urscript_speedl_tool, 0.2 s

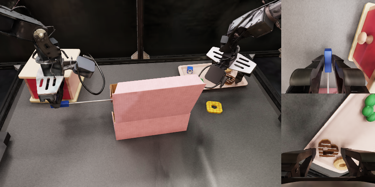R 308 511 623, 23 95 23, -73 1 68, 53. L -233 460 451, 0 100 0, -16 0 99, 14. Camera 530, 0 69 73, 100 0 0

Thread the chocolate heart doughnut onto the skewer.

speedl(in_tool([0.000, -0.006, 0.006, 0.02, 0.00, 0.00]), a=5) # right
rq_move(55) # right
speedl(in_tool([0.000, 0.000, 0.000, 0.00, 0.00, 0.00]), a=5) # left
rq_move(255) # left
